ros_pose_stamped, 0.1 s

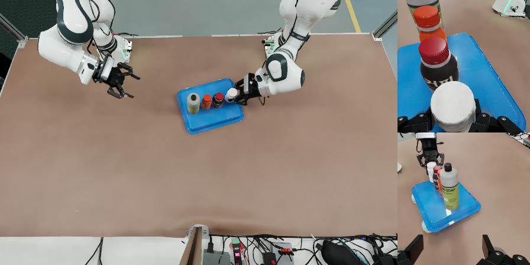R 386 -262 279, 10 73 -68, 95 -26 -15, 84. L 329 179 114, -17 -74 -65, -98 6 18, 52. Camera 864 33 1038, -33 -2 -94, 0 100 -2
right_pose: {position: {x: 0.3861, y: -0.2624, z: 0.2792}, orientation: {x: -0.745, y: -0.531, z: -0.274, w: 0.295}}
right_gripper: {position: 0.0844}
left_pose: {position: {x: 0.3295, y: 0.1788, z: 0.1142}, orientation: {x: 0.648, y: -0.635, z: 0.221, w: 0.358}}
left_gripper: {position: 0.0516}

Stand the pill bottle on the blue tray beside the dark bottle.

right_pose: {position: {x: 0.3860, y: -0.2623, z: 0.2793}, orientation: {x: -0.746, y: -0.531, z: -0.274, w: 0.295}}
right_gripper: {position: 0.0836}
left_pose: {position: {x: 0.3284, y: 0.1768, z: 0.0993}, orientation: {x: 0.649, y: -0.634, z: 0.218, w: 0.360}}
left_gripper: {position: 0.0111}
